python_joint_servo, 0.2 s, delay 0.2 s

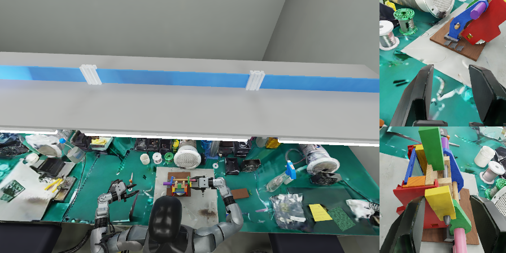R joints -50 -62 35 11 42 -18 69, 285 -77 169, 4 93 -37, 95 8 30, 42. L joints 12 66 33 -1 -48 12 -73, 233 252 155, 54 -76 -37, -81 -59 2, 35. Camera -48 -66 1090, 64 3 -76, 7 -100 2
right.servo_j([-0.870, -1.076, 0.607, 0.199, 0.737, -0.316, 1.210])
right.gripper.move(0.042)
left.servo_j([0.209, 1.148, 0.569, -0.011, -0.834, 0.208, -1.272])
left.gripper.move(0.035)

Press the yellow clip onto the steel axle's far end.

right.servo_j([-0.859, -1.104, 0.583, 0.225, 0.769, -0.343, 1.261])
left.gripper.move(0.036)
